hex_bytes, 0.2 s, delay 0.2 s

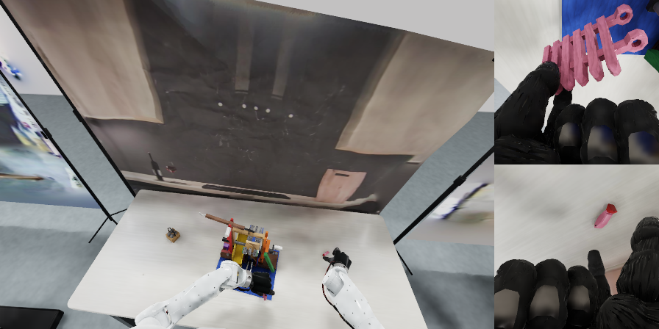R 453 1207 517, -38 72 57, -89 -12 -44, 49, tips -15 -111 187, -16 -175 187, -4 -125 121, 9 -127 111, 20 -126 101. L 99 1187 334, 17 87 -47, 92 3 39, 8, tips 9 130 181, 2 158 179, 1 125 124, 13 124 111, 23 124 101. Camera 1274, 1 71 71, 100 -1 0

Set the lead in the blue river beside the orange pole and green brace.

83579B8528308307937338008008008008008008008008008008008008008008007FE7FE80480C7F5806FFF800800800800800800800800800800800800800800800
